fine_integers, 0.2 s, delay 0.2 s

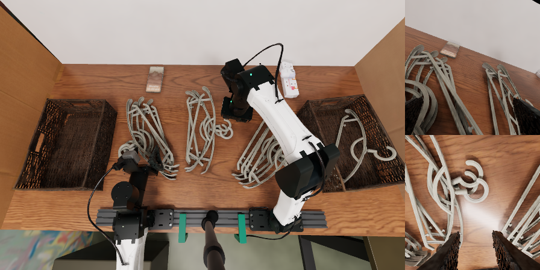R 360 -75 182, 6 5 -100, -18 -98 -6, 31. L 241 238 171, 99 -7 -14, -1 -93 36, 89. Camera 61 31 791, 36 1 -93, 1 -100 -1
36040,-7485,18203,-30685,2881,-859,3099,24071,23771,17053,21465,3317,18451,8860

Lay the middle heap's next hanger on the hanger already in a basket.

36889,-2182,17087,-29923,2847,-891,3192,24071,23771,17054,21457,3312,18463,8860
